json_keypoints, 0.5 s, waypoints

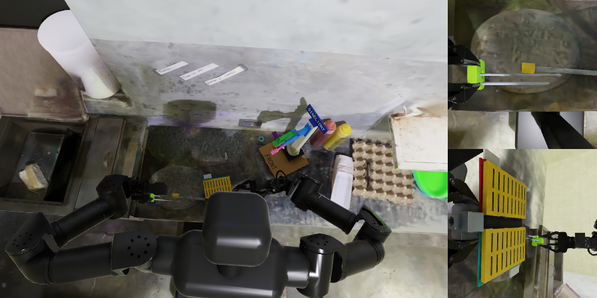R 238 -24 147, -25 86 -43, 97 26 -5, 48. L 218 357 116, 2 -14 -99, -100 -4 -1, 24. Camera 37 29 1284, 34 2 -94, 8 -100 1
{"right": {"points": [267.8, -128.1, 199.3, 204.9, -33.1, 148.6, 270.4, -15.5, 145.6]}, "left": {"points": [215.6, 373.7, 235.2, 195.8, 355.8, 116.2, 239.5, 357.5, 116.7]}}

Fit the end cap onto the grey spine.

{"right": {"points": [266.0, -142.2, 199.1, 231.9, -38.8, 147.2, 254.9, -34.2, 146.5]}, "left": {"points": [235.4, 348.0, 247.3, 228.9, 328.7, 128.6, 248.9, 328.5, 129.2]}}
